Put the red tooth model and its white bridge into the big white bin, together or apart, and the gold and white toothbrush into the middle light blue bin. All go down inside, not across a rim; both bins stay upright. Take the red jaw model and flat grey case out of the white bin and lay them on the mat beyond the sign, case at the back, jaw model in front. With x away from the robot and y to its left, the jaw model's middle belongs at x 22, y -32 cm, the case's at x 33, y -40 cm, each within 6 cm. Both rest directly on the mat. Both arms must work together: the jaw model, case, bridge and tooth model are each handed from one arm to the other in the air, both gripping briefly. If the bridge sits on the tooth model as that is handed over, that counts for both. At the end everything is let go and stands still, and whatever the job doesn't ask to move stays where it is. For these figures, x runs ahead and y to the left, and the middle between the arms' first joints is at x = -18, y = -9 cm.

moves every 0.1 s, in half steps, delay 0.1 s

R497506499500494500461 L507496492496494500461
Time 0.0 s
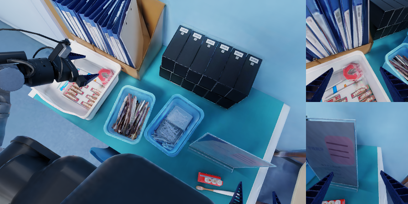C572 R585665230526526593596500473104e536606119 L438667340567556549561497421104e380639243

R496512500497488499461 L514490484488488499461
R499512498497490499476 L514492487493494499474
R499510498497490499494 L514494487492494502493
R497512499497488499500 L516492483487488502500
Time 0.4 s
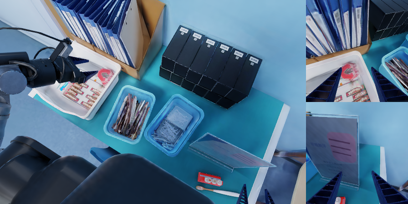C572 R584667230520527594598499480066e540605119 L440666338564559550566491426066e380639243

R497514499496486497500 L521488479489490501500
R497514499496486497500 L519490480489492501500
R497516499497486499500 L517490480489490501500
R496516500497486499500 L520490481489488501500
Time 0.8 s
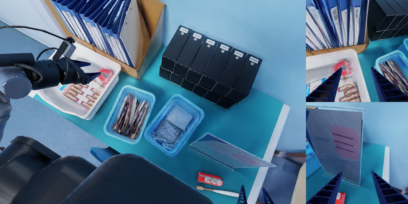C572 R583670230511529595599497489065e547603120 L443664334559563550573485433065e379637243

R495518498497484499500 L522490481487488500500
R495516498497486499500 L520488481488490499500
R496516497497486499500 L518488482489490501500
R495516498497486499500 L520488481487490502500
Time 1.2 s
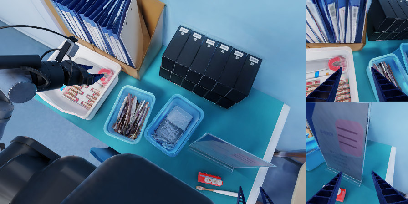C572 R582673230501530595600497500065e553603122 L447662330555568549579478443065e378636246

R497516499496486500500 L522486481489490501500
R496514500496486500500 L518488482491490500500
R495516498497486499500 L518490482489490501500
R495518498497486499500 L518488482487488502500
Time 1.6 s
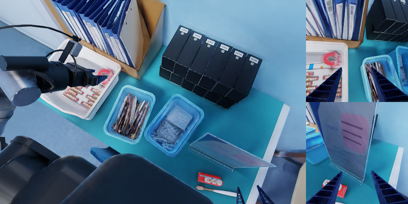C572 R581676230491533594599496511065e559602125 L450660327550572548584473452065e378635251

R496518497497486499500 L520488481489490501500
R496514497497486499500 L519488484491490500500
R496516497497486499500 L518488482488490499500
R495516498497484499500 L520488481487490500500
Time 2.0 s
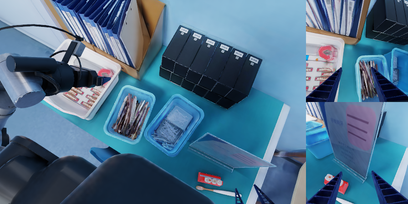C572 R580679229482534592598496521065e565603128 L454658323546576545588469463065e378633258

R495516498496484500500 L520488481487488502500
R497516499497486499500 L518488482489490501500
R497516499497488499500 L520488481489490501500
R495516498496486497500 L520488481488488499500e494458538
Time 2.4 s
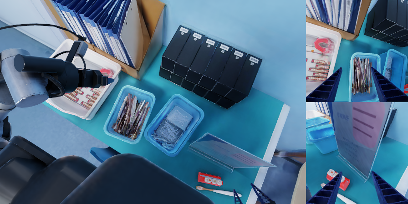C572 R580682229473536589595496531065e570604131 L457655319542581542590466475065e379629266

R495516498496484497500 L520488481488490499500e492448537
R496516497497486499500 L515492481489490501500
R496516497496486500500 L518490482489490501500
R496516497496486500500 L517488480489488501500
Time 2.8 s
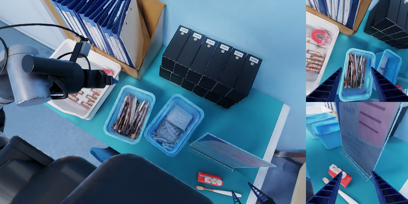C572 R579685228464539585591495541065e574605135 L461653315539584538592463486065e379621274

R497516499497486499500 L518488482489488501500e502442537
R496516497497486499500 L516490483489490501500e500438531
R496514497497486499500 L515490481489490501500
R496514497497486499500 L518488482488488499500
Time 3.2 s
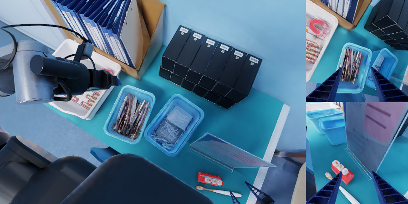C572 R578688228455541580586496550065e578607139 L465651311536587533593463498065e380611281

R495516498497486499500 L519488484487488500500
R497516499497486499500 L515490486489488501500e512448525
R497514499497486499500 L515488486489488501500e511448522
R497514499496486497500 L516488483487488500500
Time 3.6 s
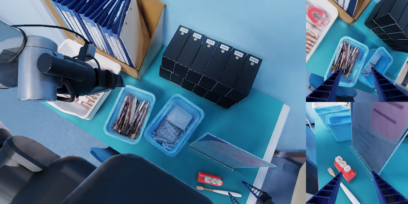C572 R577692227448542574580496559065e581609143 L468649307533590528592463511065e383603287

R496516497496486497500 L519488484488488499500
R496514497497486499500 L517490485489488501500
R497514499496486500500 L517488485489488501500
R497516499496486500500 L517488485488488499500
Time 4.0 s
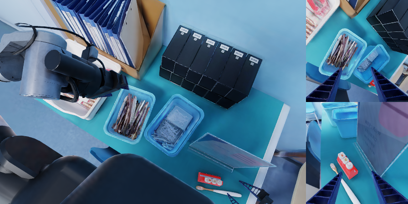C572 R576695227441545567574497567065e583612147 L472646303531592523591464523065e387597292

R497516499497486499500 L519488484488488499500
R496514497497486499500 L516488483488488499500e521482516
R498508501500492500500 L509492491493494499500e510480506
R498508501500494500500 L508494494494494501500
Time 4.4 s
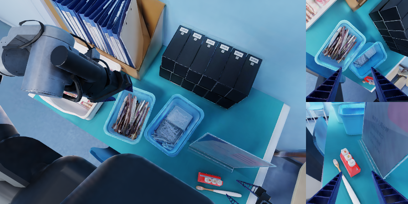C572 R575697227435546560567497574065e585615151 L475644300530594518588466533065e392595296

R496512497497492499500 L513494489491492500500
R497510499497490499500 L514492489491492500500
R497508499497490499500 L511492490493492499500
R497508499497492499500 L511492490493494499500e509484505
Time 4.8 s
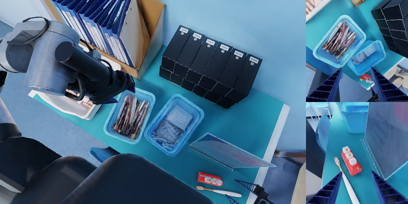C572 R575699226432548555562498578065e586617154 L477643298529595514586468540065e394594298

R497508499498494501500 L509494491494494501500e509480505
R497506499500494500500 L507496496496494500500
R497506499500494500500 L506496495496496500500
R497506499 L507496492496494500500
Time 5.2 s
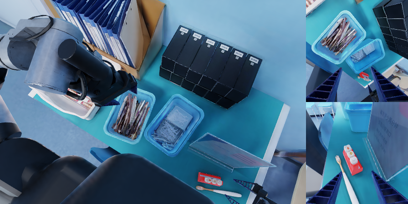C572 R574700226429548552558499581065e587619156 L479642296528595511584470545065e396592299

R497506499497496499500 L508496494496494500500
R499506498497494499500e509496514 L506496495
R499504498500494500500 L506496495496496500500e503486501
R499506498499494498500 L505496493494496501500e502484499
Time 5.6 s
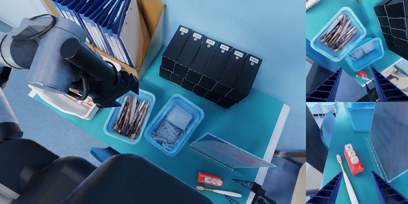C572 R574701226428549549556499583065e588619159 L481641295528596509583471548065e398592300

R497506499 L505496496496496500500
R497504499498496501500 L506496495496494500500
R496506497498494501500 L506496495496494500500
R500506500 L506496495496496500500
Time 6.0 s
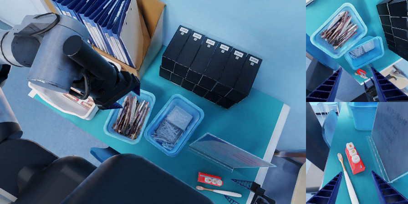C572 R574703226426549546553500585065e588620160 L482640293528596507581473552065e399590301

R500506500500496500500 L506496495496496500500
R497506499497494499500e508496516 L506496495
Re508492512 L503498496e499490498
Le496490495
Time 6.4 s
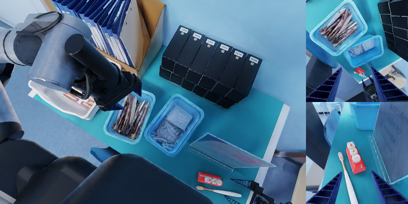C572 R573704226425550543550500587065e589620162 L483639292528596505580474554065e401590301

hold
hold
hold
R496504502 L507494492493494499500
R492510506 L514490484488488499500
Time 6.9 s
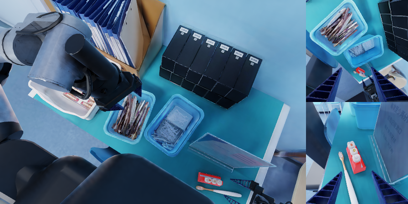C572 R573704226425550543550500587065e589620163 L483639292528596504579475556065e401589301

R491508504 L513494489493492499500
R491510504 L513494489494494501500
R489512505 L516490483489490501500
R487514506 L520488481488488499500e517492507
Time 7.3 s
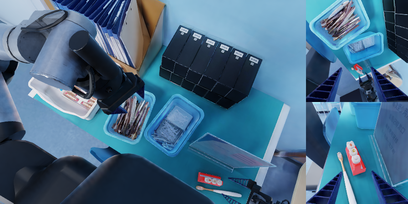C572 R572706227425550543550500587065e589621163 L486638289528596500575478562065e404589303

R489512505 L515490486490490498500e512490505
R487512506 L515490486491490500500
R487512506 L518488482488488499500
R486512507501502502500 L520488481488490499500
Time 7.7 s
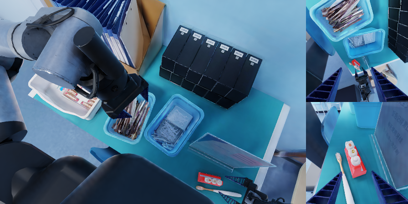C572 R570708228425550543550500587065e588623164 L489635285529596495570483570065e407589304

R487512506 L517490485489490501500
R488510503e504498507 L514490484489490501500
R490510503e504496507 L514492487491492500500
R492508502 L514492489493492499500
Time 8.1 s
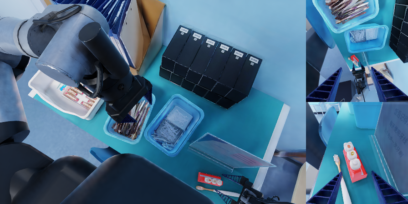C572 R567710230425549544551500586065e588624165 L492633282529595490564489576065e411588306

R491508504 L512494488493492499500e505490502
R491506504 L510494488493494499500e504490500
R493506504 L508494494496494500500
R495506503 L508494494496496500500
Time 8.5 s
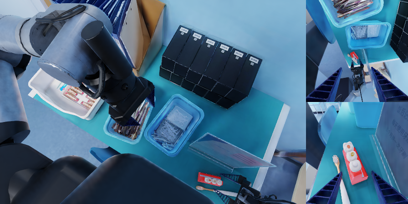C572 R566711230425550544551500586065e588624165 L495632280530594487560492579065e412587306

R495506503 L507496492496496500500
R496506502 L508496494496496500500
R494504501 L508496494496496500500
R495504503 L508496494496496500500
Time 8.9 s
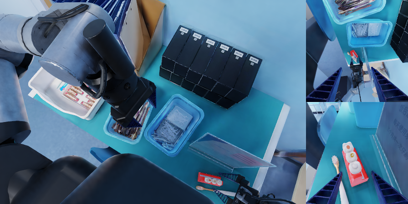C572 R565712231425550544551500586065e588625166 L496631278530594485558494581065e413587306

R494504501 L507496492496496500500
R494506501 L507496492496496500500
R494506501 L507496492496496500500
R494506501 L508496494496496500500
